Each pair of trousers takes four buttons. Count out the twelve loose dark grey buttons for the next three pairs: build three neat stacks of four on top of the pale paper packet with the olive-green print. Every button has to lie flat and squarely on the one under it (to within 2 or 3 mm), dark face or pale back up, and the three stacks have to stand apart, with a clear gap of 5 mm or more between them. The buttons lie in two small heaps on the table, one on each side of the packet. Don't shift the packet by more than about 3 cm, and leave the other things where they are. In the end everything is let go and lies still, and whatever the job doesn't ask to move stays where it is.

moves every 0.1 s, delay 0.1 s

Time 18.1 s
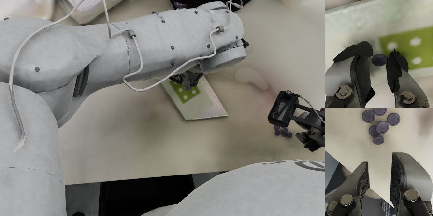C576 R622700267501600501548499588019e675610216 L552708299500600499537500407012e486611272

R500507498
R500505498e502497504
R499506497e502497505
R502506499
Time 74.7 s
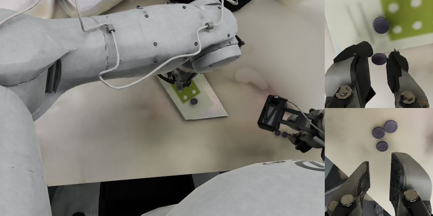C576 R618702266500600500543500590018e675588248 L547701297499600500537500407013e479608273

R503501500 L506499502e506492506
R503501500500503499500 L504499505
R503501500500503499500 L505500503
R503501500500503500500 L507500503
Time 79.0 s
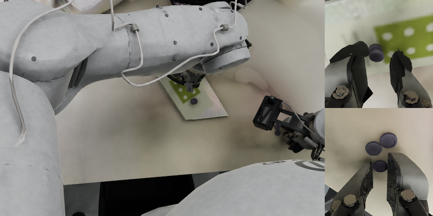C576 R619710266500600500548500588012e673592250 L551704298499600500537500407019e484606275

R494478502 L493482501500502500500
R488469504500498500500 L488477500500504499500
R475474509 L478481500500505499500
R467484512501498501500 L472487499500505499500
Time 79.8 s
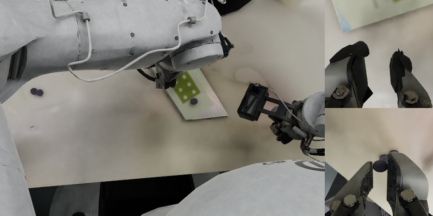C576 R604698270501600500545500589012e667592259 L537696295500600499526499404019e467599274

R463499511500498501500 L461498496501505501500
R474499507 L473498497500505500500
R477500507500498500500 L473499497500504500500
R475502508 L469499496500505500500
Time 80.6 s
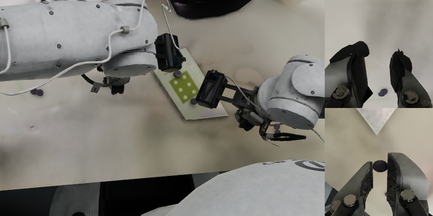C576 R584699277500600500541500591012e652600271 L512696292499600500513500401019e448593267

R475502508500497500500e480511508 L464502495500504500500
R482502505e486509505 L476500498500503499500
R484502503 L474501496500504500500
R484503504500498500500 L469502496500505500500
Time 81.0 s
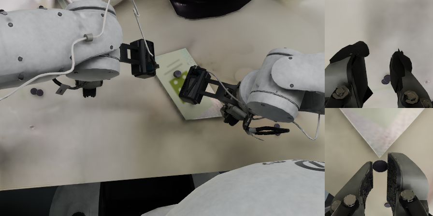C576 R576700279500600500539500592012e645603274 L500697290500600500507500400019e440590261

R481502506 L462503494499505501500
R486502503 L473502497500503501500
R488502503499498500500 L474502497500504500500e486498483
R488502503 L473503496500506499500e486498481
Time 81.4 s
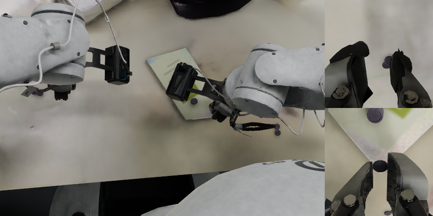C576 R570701281500600500537500593012e640604276 L488698288499600500499500400019e435588255

R487502504500498500500 L472504497500504500500
R491502502 L481502500
R493502501500498500500 L483503498500503500500
R494501502 L485503498500504500500
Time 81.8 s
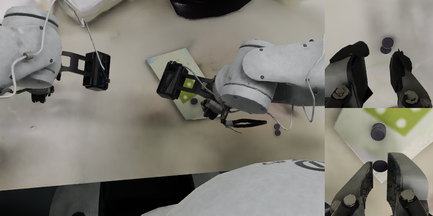C576 R567702282500600500535500594012e636605278 L480699287500600500494501400019e431587250

R494501502 L486503498500503501500
R496501501500499500500 L489502499500502501500
R496501500 L490502499499502500500
R497500500500498500500e495495504 L491502499
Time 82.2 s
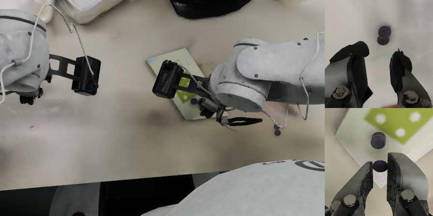C576 R565702283500600500534500594012e634605278 L476701286500600500489500401019e429586248

Re497495504 L494501500
R499500502 L495501500500502501500
R498500501 L494501500500503501500
R497501501 L493502500500503500500
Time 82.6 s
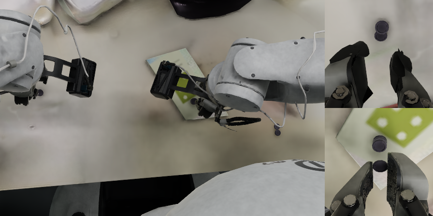C576 R564702283500600500533500594012e633605279 L474701286499600500487500401019e429586247

R498501500 L494501500
L496500500
L498499501
hold
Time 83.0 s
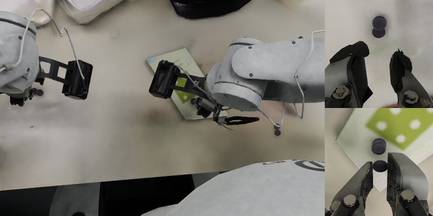C576 R564703283500600500533500594012e633605279 L472702286500600500486500401019e429585247

hold
L503503500
L508507499
L511511497
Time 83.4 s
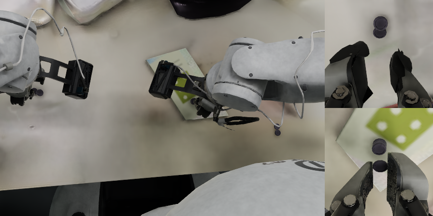C576 R563703283500600500533500595012e633605279 L474702286500600500486500401019e429586248

L509512496
L506510497
R498502500 L504508498
R496503500500499500500 L502508499
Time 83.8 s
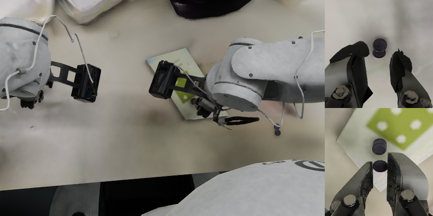C576 R563703283500600500533500595012e632605279 L477706285500600500486500401019e431589250

R497503501 L501507499
R498504501 L501506499
R498506501 L501506499
R499504501 L501505499
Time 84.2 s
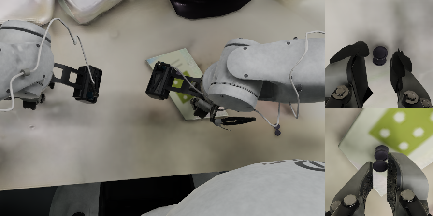C576 R562705283500600500532500595012e631606279 L477708285500600500486500401019e432590250

R500503501 L500504499
R500504501 L500504500
R500504501 L500503499
R501503501 L501503499
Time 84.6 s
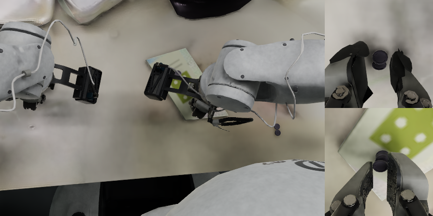C576 R562706283500600500532500595012e630607279 L477710285500600500486500401019e433591251

hold
hold
R501500501500500500507 L500500500500500500490
R501500501500500500507 L500500500500500500490
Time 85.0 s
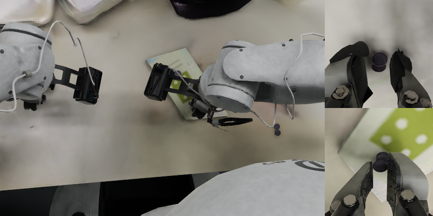C576 R562706283500600500532500595013e630607279 L477710285500600500486500401015e433591251

R500500501500500500505 L500500500500500500494
hold
hold
hold
L500500500500500500506
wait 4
R500497500 L500498500
R500495500 L500495500
R500491500 L500491500
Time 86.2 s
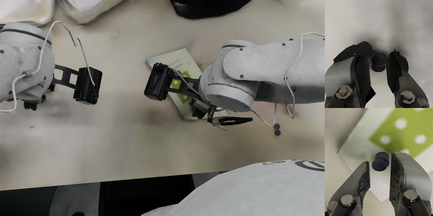C576 R562705283500600500531500595018e631606279 L477709285500600500486500401013e432590251

R501489501 L500488501
R509482498500504500500 L507483502500498500500
R517476495500508500500 L514478504501495500500
R526482492500511500500 L527481507502493500500
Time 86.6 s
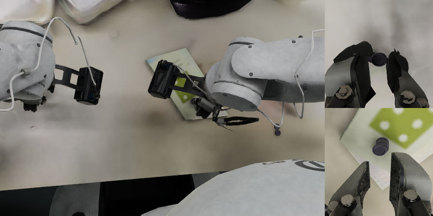C576 R565699282500600500537500593018e636604278 L479704284499600499489499401013e432589251

R532490490500512501500 L534487508501492499500
R535494488500512500500 L538490507501493499500
R534497487500511500500 L537493507501493499500
R532499488500511500500 L539496505501494499500e516518511
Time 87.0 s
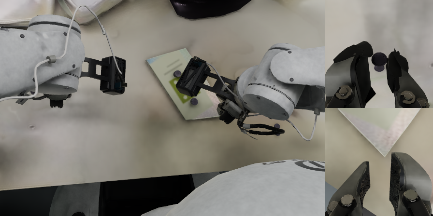C576 R578696278500600500552500586018e648601273 L492700285499600499501499400013e436592255

R534501487500511500500 L539497506501494500500e518520511
R523501490499507500500 L529498504500495499500
R521502490499508500500 L529498505500495499500
R523502490500510500500 L531499506501493500500
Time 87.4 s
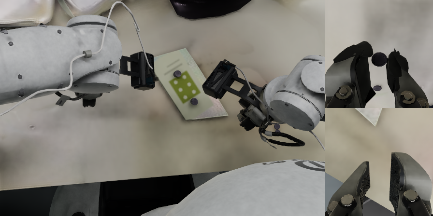C576 R588696275499600500562500578018e658599266 L504700287498600499509499400013e443597260

R529503488499511499500 L540498506501493499500
R520503491499507500500 L528498504500495499500
R517503492500508500500 L528499505500495499500
R519503491500510500500 L532500506501493500500
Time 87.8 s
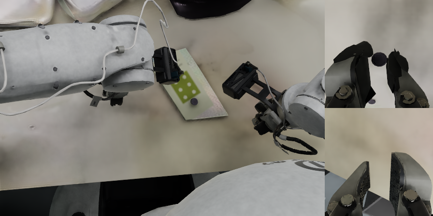C576 R597697272500600501572500569018e665598259 L516701288499600499517499402013e451602264

R523504489499512500500 L540500505501492499500
R516502492499508500500e512501481 L528499504500495499500
R514502493499508500500 L527500504500495500500
R514503493500510500500 L532501506500493500500
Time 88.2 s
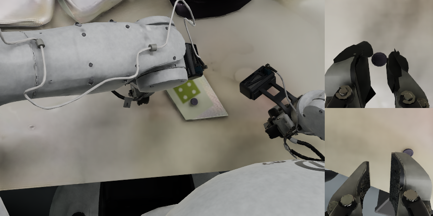C576 R604699270500600500580500559018e670597253 L528701289498600500526500403013e461606267

R518504492500511500500 L541501504500492499500
R511502494499507500500 L527500504500494499500
R511503495499509500500 L525501503500494499500
R511503496500511500500 L525502505500493500500
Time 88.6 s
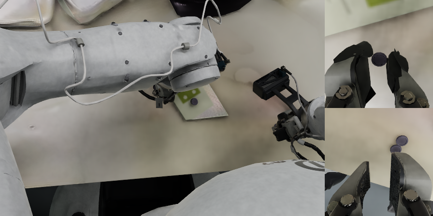C576 R609700268499600500588501548018e673597248 L540702290499600500535500406013e471610270

R513504495500511499500 L529501503500494499500
R508503496500507500500 L520500503500495500500
R506502496500507500500 L515501502500494500500e515498505
R506502497500508500500 L514501502500494499500e514496505
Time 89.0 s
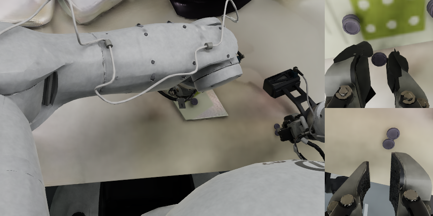C576 R612701266500600500593500537018e675596244 L549703290500600499542499409013e478612270

R505502497500508500500 L511501504501495500500
R504502497499506500500 L508501503500496501500
R503501498499505500500 L507501501500497500500
R504501499500504500500 L506500500500497500500
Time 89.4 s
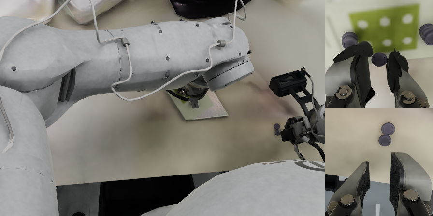C576 R614702265499600500596501528018e676596242 L552704291499600500547500412013e482611272

R504501499500505499500 L507500501500496500500
R504502498500506499500 L508500501500496499500e508496504
R503502499500506500500e502504492 L508500501499496499500e507496504
R502501498500504500500e501503493 L503500504
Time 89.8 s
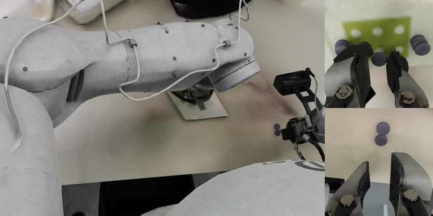C576 R615702265500600500598500522018e676597241 L555704291500600499552499414013e484611272

R502501498 L501499502
hold
hold
hold
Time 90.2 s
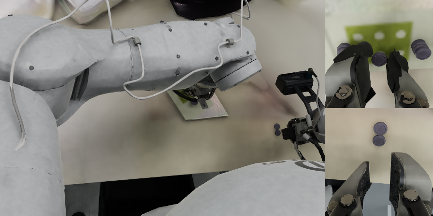C576 R615702265500600500598500520018e676598240 L555704291500600499552500415013e485611272

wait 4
R499504504
R498508508
R497511511
R497512511
R498509508
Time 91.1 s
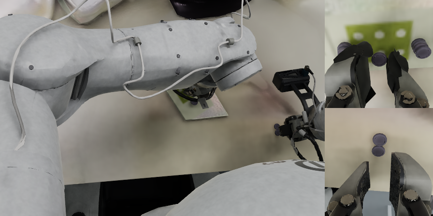C576 R615706268500600500598500520018e675599242 L555704291500600499552500415013e485611272

R498508506 L501502499
R498508505 L502503499e504496503
R498507504 L503504498e505496503
R499506502 L501505499
